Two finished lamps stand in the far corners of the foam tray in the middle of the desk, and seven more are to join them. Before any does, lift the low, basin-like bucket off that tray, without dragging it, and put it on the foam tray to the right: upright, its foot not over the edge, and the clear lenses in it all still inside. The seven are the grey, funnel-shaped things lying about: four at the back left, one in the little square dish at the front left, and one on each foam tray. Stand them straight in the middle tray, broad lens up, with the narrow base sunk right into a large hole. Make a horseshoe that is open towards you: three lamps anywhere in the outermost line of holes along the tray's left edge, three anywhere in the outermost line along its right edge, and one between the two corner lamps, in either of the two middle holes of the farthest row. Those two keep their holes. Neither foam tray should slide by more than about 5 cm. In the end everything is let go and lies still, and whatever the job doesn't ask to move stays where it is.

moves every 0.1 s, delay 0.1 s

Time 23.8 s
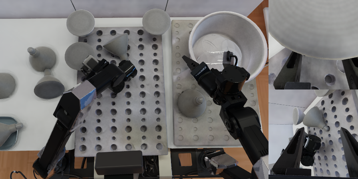C578 R545661310452546575552583483056 L453704320430547554562502578056

L533489491491507489484
L529488498491508487491
L525487501491509486500
L522489503491509485500
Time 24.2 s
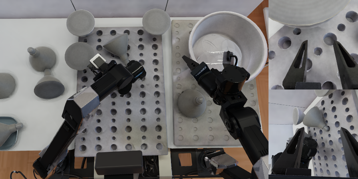C578 R545661310452546575552583483056 L465701317443562553570503572041

L519488505492509485500
L517488507493510485500
L514489508494510485500
L513490507494510485500
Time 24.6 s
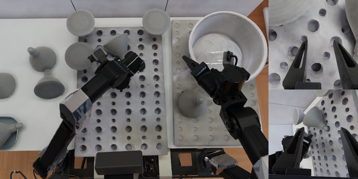C578 R545661310452546575552583483056 L473697319465578551580496560041

L512490506494510486500
L511491506494510486500
L512491506495510486500
L511493505496511486500
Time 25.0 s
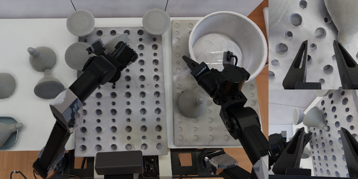C578 R545661310452546575552583483056 L478695321489588547586485548041

L511492504496511485500
L509495503495511486500
L509498505496510487500
L505500504498506492500
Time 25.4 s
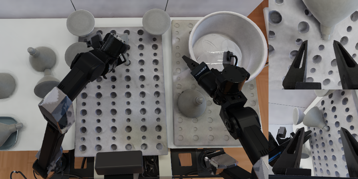C578 R545661310452546575552583483056 L484691322516589543588468535041

L503504503498503496500
L505505502498503496500
L505505503499504496500
L504506503499504496500
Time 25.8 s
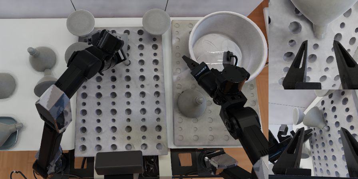C578 R545661310452546575552583483056 L486692324525588540587462530041

L504507503499503496500
L503505503499502497500
L501502501
hold
